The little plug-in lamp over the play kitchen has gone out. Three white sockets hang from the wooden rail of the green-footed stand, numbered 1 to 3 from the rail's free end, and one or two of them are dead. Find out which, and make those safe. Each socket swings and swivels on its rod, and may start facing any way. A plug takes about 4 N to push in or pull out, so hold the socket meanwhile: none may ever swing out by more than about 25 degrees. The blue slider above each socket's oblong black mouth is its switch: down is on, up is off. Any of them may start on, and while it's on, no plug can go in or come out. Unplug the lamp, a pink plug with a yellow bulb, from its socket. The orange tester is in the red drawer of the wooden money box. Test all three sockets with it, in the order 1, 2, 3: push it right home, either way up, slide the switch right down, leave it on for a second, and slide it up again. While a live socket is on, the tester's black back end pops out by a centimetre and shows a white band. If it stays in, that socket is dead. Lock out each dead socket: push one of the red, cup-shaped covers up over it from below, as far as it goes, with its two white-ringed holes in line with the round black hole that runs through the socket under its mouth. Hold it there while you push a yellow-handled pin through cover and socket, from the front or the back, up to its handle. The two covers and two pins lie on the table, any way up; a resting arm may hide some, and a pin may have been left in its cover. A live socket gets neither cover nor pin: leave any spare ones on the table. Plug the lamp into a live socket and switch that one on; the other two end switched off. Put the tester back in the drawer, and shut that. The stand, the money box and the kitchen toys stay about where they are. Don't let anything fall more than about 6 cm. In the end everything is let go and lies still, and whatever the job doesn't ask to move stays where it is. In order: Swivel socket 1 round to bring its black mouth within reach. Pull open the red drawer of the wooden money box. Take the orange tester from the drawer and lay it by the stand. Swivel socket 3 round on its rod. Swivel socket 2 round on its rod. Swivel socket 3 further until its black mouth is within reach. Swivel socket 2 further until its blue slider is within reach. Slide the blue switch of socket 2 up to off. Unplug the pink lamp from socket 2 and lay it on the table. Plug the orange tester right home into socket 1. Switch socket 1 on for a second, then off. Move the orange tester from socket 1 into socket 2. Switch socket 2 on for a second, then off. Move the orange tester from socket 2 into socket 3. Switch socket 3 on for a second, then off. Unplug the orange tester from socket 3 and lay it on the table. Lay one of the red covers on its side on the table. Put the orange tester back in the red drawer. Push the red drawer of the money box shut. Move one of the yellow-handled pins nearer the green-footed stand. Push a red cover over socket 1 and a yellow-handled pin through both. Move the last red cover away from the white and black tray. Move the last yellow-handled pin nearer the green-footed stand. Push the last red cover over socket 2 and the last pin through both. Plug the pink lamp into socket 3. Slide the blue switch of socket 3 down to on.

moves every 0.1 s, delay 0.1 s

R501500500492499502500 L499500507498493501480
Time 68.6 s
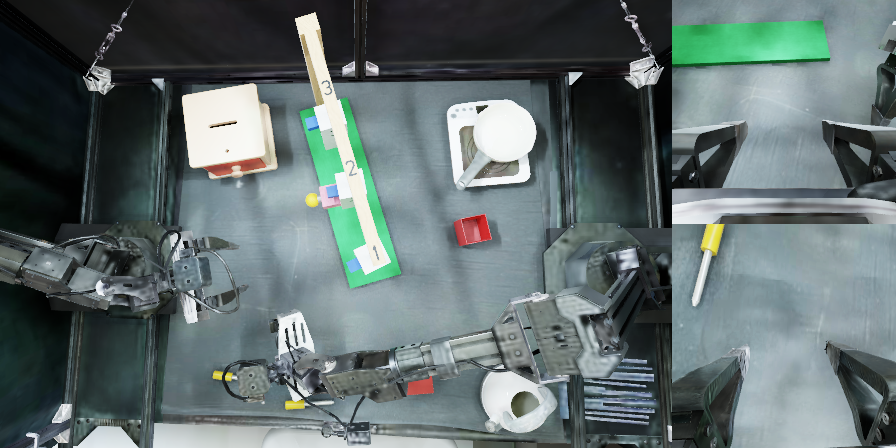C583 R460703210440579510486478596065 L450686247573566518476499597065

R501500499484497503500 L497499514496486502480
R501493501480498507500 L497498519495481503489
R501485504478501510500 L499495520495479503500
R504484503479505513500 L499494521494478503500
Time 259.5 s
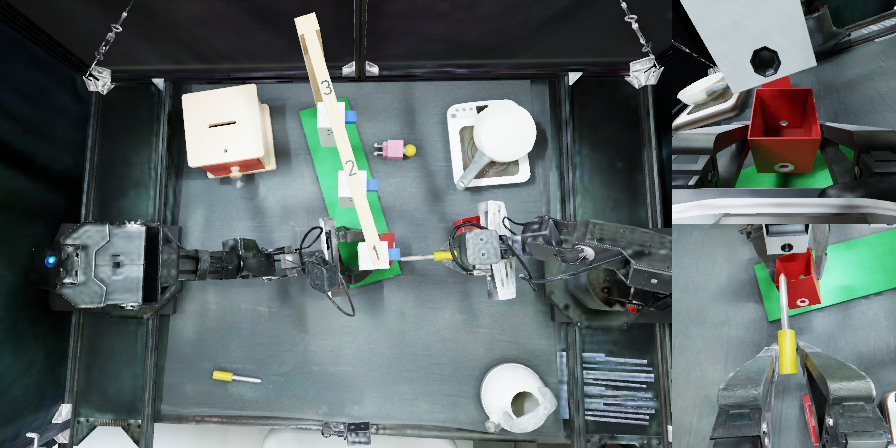C583 R538680250432573494493502600014 L515698256598514513492466594049

L504494502500499497490
L503494502
L503494501
L503495501
L502495501
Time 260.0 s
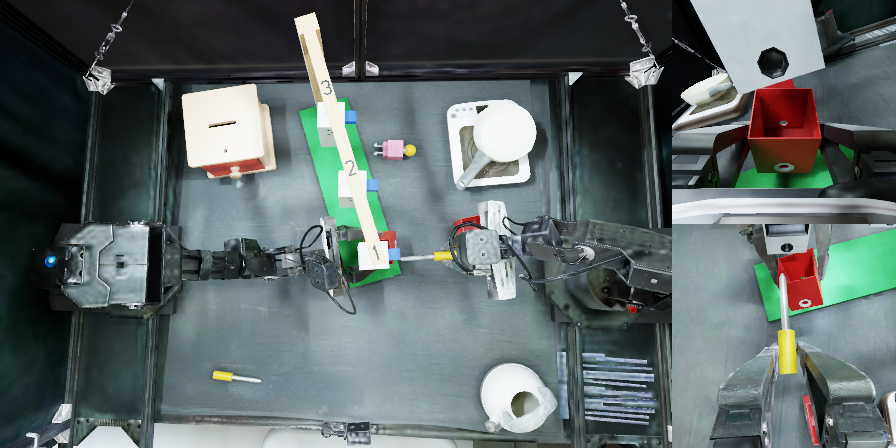C583 R538680250432573494493502600014 L516697256598511514490468594049

L501497501
L501497501
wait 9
L496497499
L492493498501501502490
L492489497
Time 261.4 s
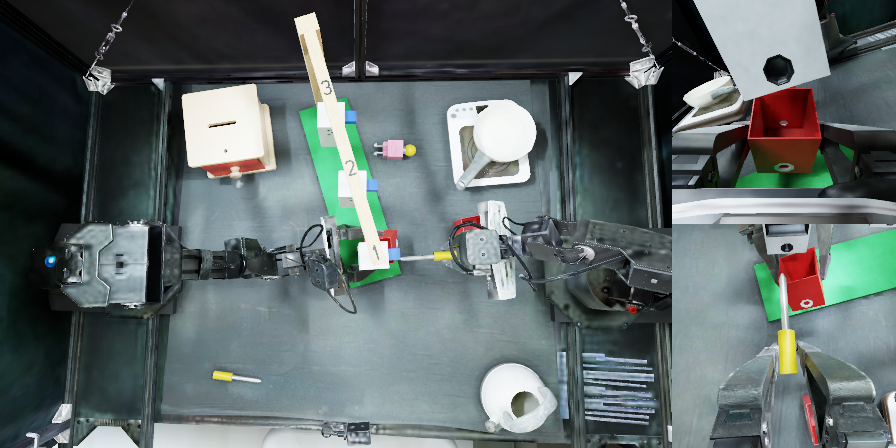C583 R538680250432573494493502600014 L516696256598511514490468594049

L494490497
L496491497
L496493497
L496494495
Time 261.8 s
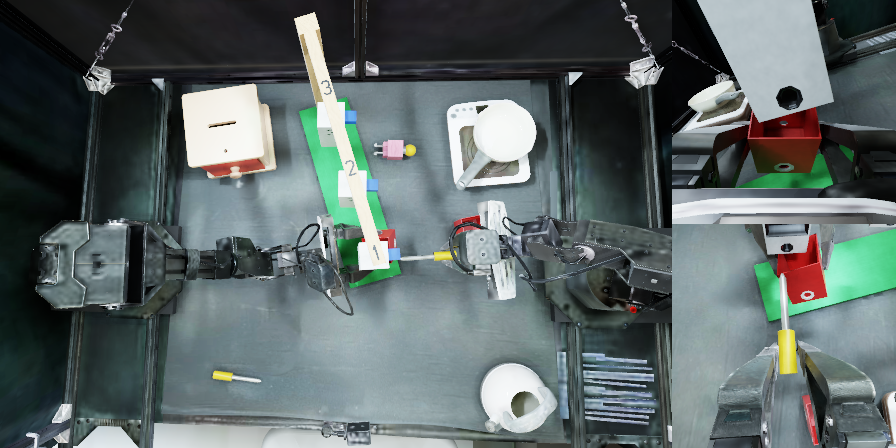C583 R538680250432573494493502600014 L515692256598511514490467594049

L496497491
L496499489
L496500487
L494500489
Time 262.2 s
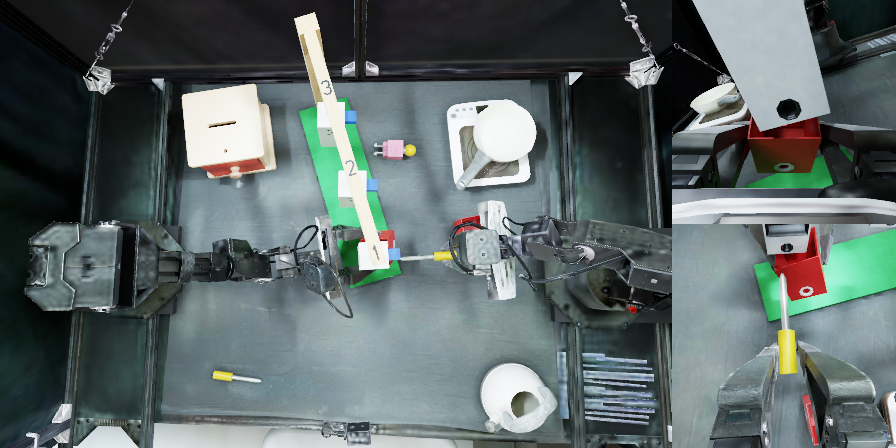C583 R538680250432573494493502600014 L514691255598511515490467594049

L493501491
L492501493
L491501493
L491500494
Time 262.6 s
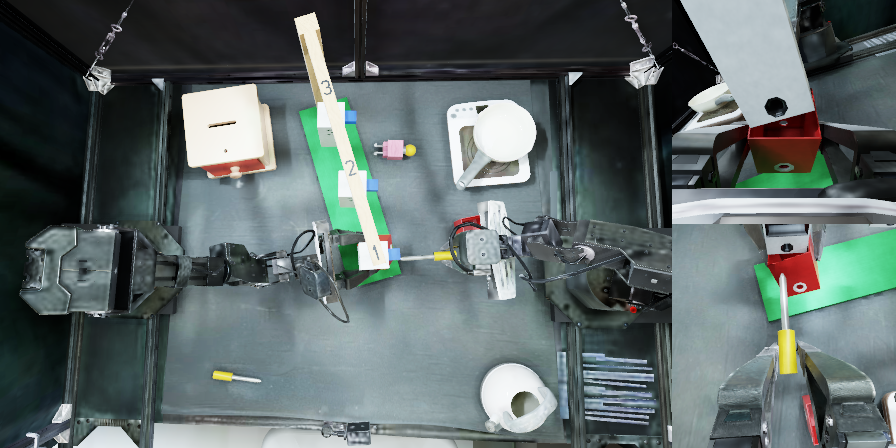C583 R538680250432573494493502600014 L512691253598512515490467594049

L491500495
L494500496
L496501496
L497500495
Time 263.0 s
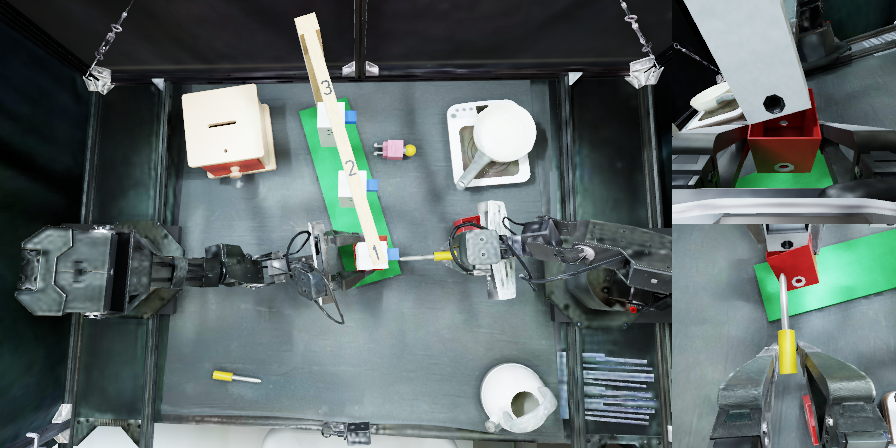C583 R538680250432573494493502600014 L511691253598512515490467594049

L497501495
L497501495
L498501496
hold
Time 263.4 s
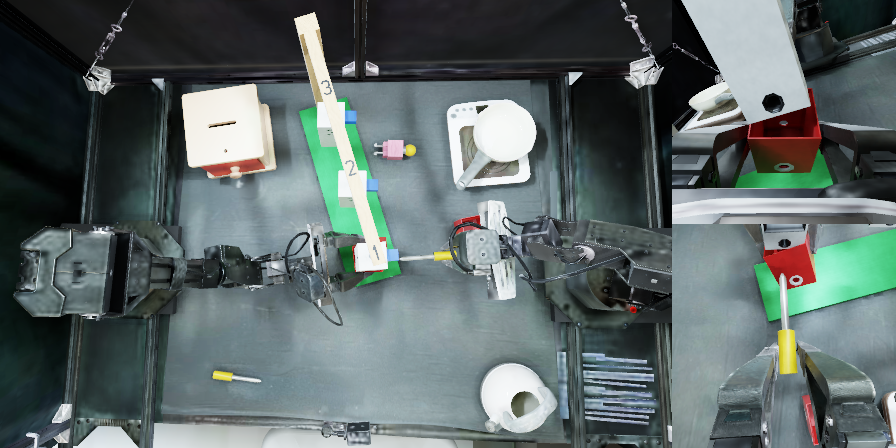C583 R538680250432573494493502600014 L510691252598512514491467594049

hold
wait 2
L499497499499501502490
L498493498497501504490
L498494499498500506490
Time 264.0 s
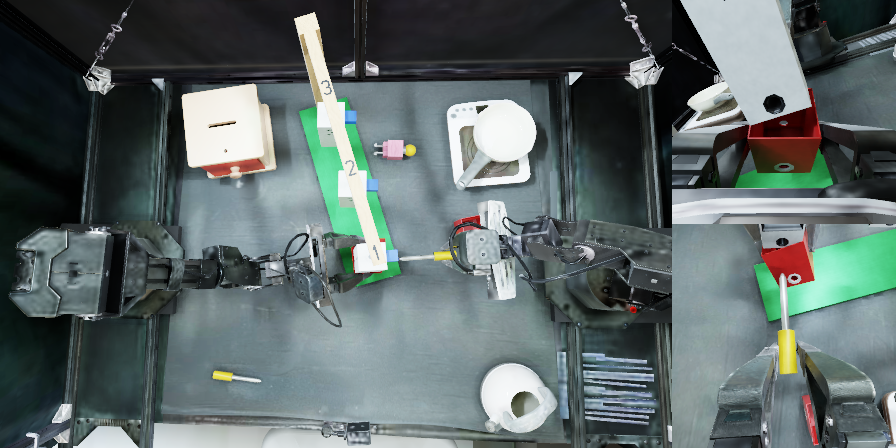C583 R538680250432573494493502600014 L510690252598514513492467594049

L498497501498499508490
L498500501499499509490
L497500500499499509490
L498500498498499509490
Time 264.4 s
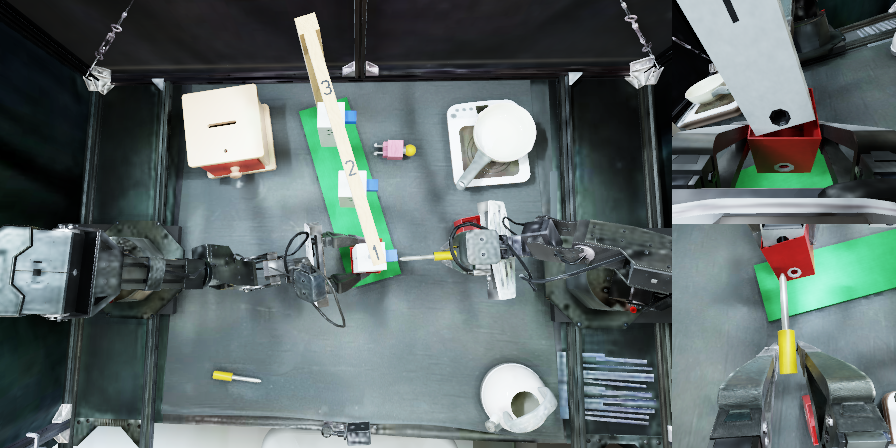C583 R538680250432573494493502600014 L508689252596524514494468595049

L499499498496499508490
L501497498495499507490
L502495497494499507490
L503494497493499507490
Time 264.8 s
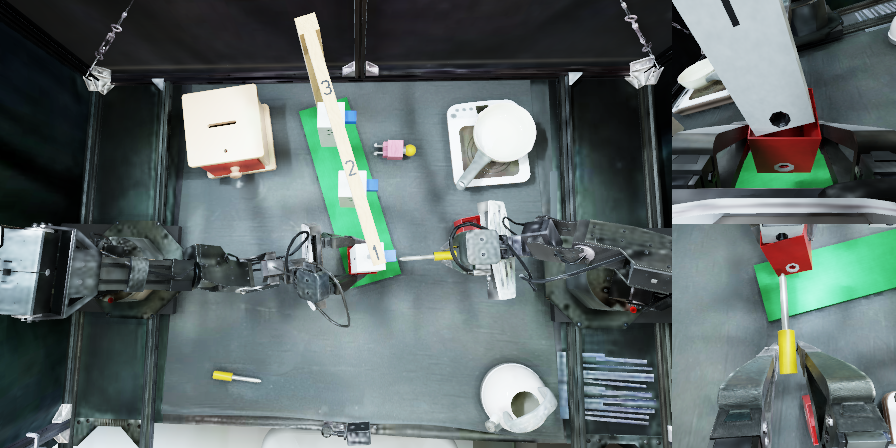C583 R538680250432573494493502600014 L507689251593535514496472596049

L504495497492499506490
L505493496490499505490
L505494497488499504490
L504493498487499503490
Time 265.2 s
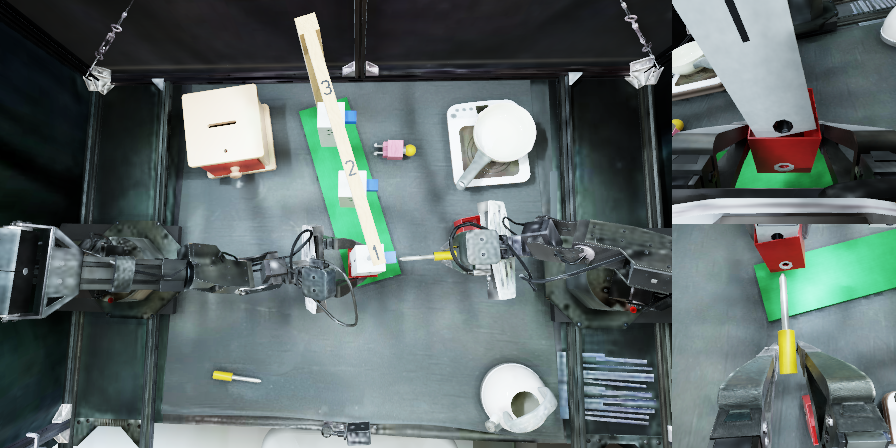C583 R538680250432573494493502600014 L507688249590542510498481598049

L505492501488499503490
L505493503490498502490
L505493503492499501490
L505493503493499500490
